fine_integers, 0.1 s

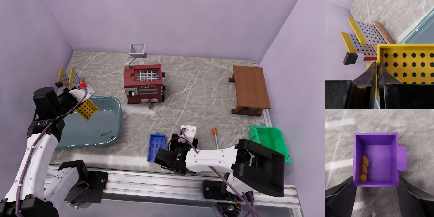R 181 -117 30, 82 -16 -54, -17 -98 3, 56. L 302 366 197, 90 -3 -44, -36 -63 -69, 3. Camera -104 -37 849, 49 3 -87, 7 -100 1
18144,-11704,3015,26593,-2053,14426,5554,30240,36580,19667,-21132,10355,-13305,336

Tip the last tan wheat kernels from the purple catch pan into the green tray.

18941,-12944,6993,26043,-3137,14589,1510,30640,33643,20963,-22920,9573,-14366,0
